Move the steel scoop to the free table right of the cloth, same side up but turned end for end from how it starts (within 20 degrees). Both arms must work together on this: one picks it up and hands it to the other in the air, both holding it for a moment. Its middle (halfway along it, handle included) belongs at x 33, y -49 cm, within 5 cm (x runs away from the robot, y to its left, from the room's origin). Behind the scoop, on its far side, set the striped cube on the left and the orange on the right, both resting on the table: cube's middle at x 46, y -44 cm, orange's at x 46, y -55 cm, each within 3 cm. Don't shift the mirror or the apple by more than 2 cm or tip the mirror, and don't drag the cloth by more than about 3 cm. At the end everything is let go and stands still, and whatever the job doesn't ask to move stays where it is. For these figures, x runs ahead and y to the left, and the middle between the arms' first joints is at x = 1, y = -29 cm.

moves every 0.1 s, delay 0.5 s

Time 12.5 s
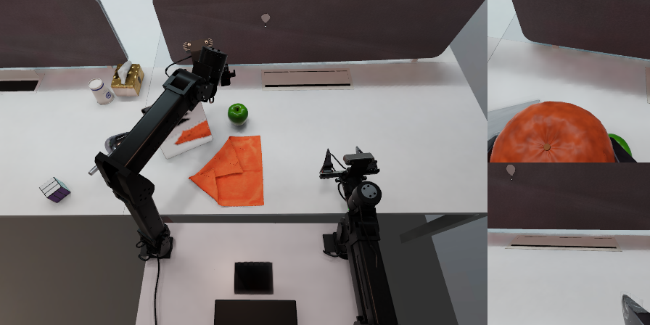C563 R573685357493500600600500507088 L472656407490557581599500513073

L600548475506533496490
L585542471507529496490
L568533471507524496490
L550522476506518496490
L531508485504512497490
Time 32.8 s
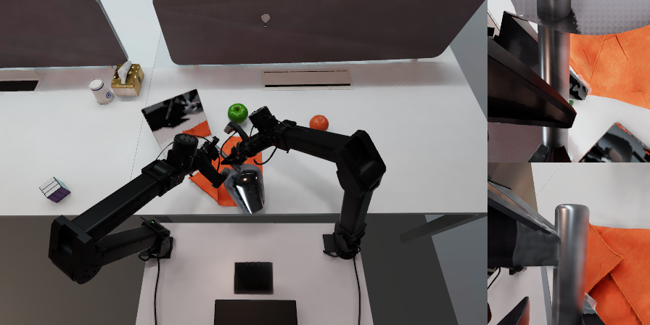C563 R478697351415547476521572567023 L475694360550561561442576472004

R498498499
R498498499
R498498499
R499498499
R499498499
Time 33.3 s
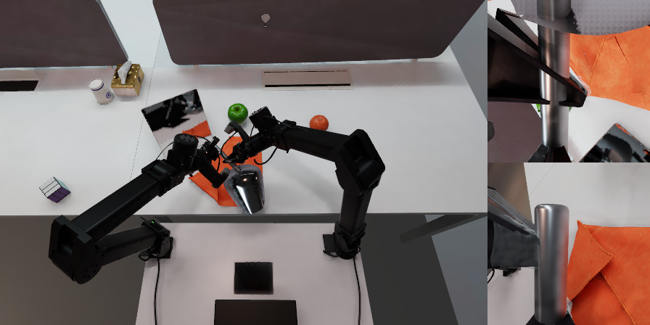C563 R478699352416549477523571567004 L475694360550561561442576472004

R499498499
R499498499
R499498499
R499498499
R499498499
R499498499
R499499499
hold
R499499499 L500499500500500499523
R499499499 L500499500500500499523
R501501500 L499501498499500500516
R505506506500504497497 L498504497
R506506507500504496498 L498504497
R504505505500503497498 L499503498
R502503502 L499501499
L493494492499500500521
L487487485500500500521
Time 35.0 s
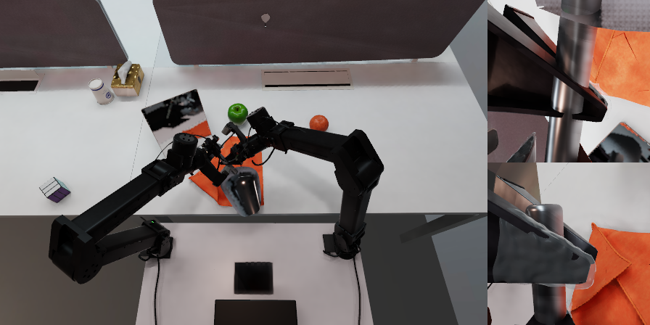C563 R476697350415545473517572568004 L476693361551559562443577473025

L483486483499499500511
L481490484498497500500
R511501505500505500498 L477495487495492499500
R522502509500510500498 L474498490494488497500
R528501514500513500498 L471502493493485496500
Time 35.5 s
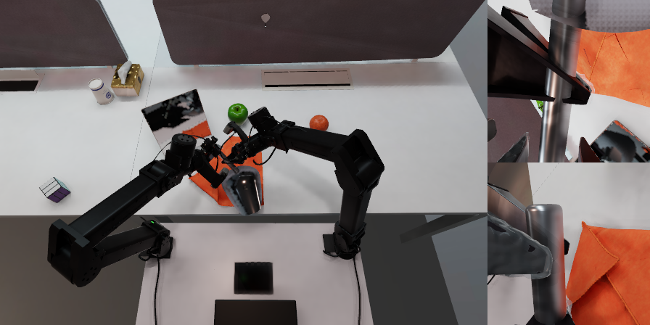C563 R477698351415548476521571567004 L474692359550560562443577472040

R527500514501513501498 L469505495493483495500
R526501513501512501498 L469508495492482495540
R526501514501512500498 L469507495492481494540
R526501514501513500498 L469506495492480494528
R527501514501513501498 L469507495493480494509
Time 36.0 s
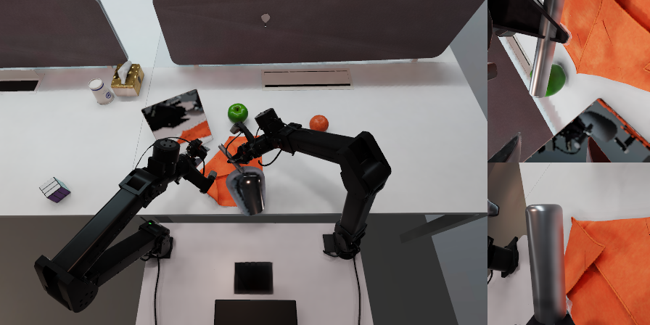C563 R483699353414548482527571565004 L464687353546561565450578463045

R527501514501512501498 L468507495493480493500
R527501514501512500498 L468507495493480493500
R527501514501513500498 L471507494494481492500
R527502514501513500498 L473506494494481492500
R527502514501513501498 L473505494495481492500
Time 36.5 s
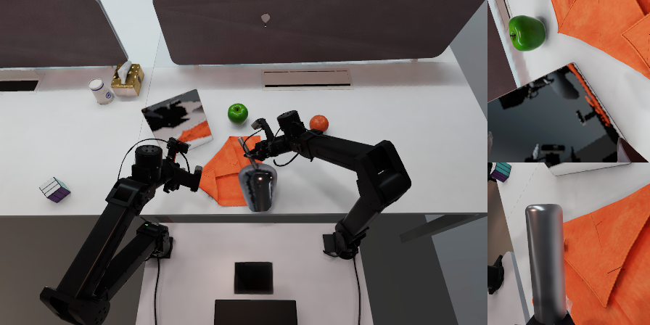C563 R497700359412548501540571558004 L449687350532563571472578444086

R528502514501512501498 L472505494495481492500
R528501514501512500498 L473504495496481491500
R527501514501513500498 L474503495496481491500
R527501514501513500498 L474502495497481491500
R528502514501513500498 L474503495498481491500
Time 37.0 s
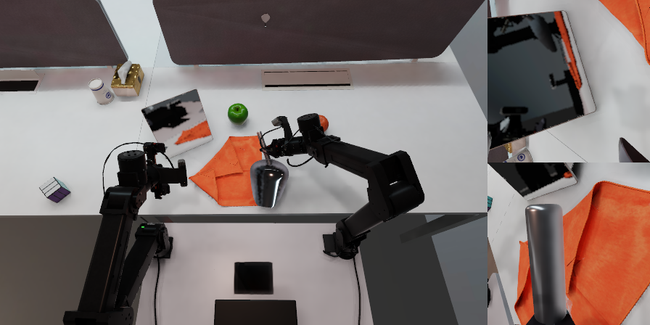C563 R510701365415548519551571548004 L434689348515566574502574433087

R529501514501513500498 L474503496498481491500
R529501514501512500498 L474503496498482491500
R529502514501512500498 L473503496498482491500
R528502514501513500498 L474502495499481491500
R528502514501513500498 L474502496500481491500
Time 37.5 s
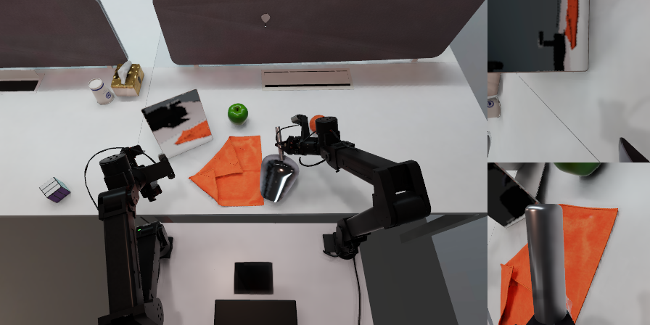C563 R524702371420548536560571537004 L420690345499568573534569436087

R529501515502513500498 L473502496500481491500
R528502514502512500498 L472502497501481491500
R527503513501511500498 L471501497502481491500
R521509511501509499498 L471500497502481491500
R515515508501507499498 L471500497503481491500
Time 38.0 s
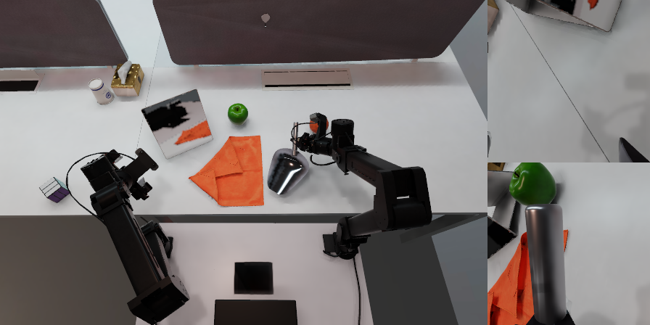C563 R538704377429548551566572523004 L407691343485571569562561450087

R509517506501504500498 L470500497503481491500
R505515505 L470500497503482492500
R502511504 L470500497504482492500
R501509503 L470500497504482492500
R501506503502500498540 L470500497504482492500
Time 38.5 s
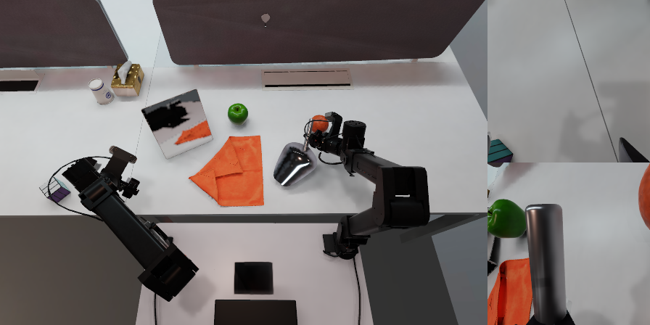C563 R549707382439548563569571512004 L393692340474573563582551475087

R501503502501500498540 L470500496505482492500
R502502502501500498532 L469501496505482492500
R502502501501501498513 L469500496505483493500
R508497494 L469500497505483493500
R514493488 L470500496505483493500
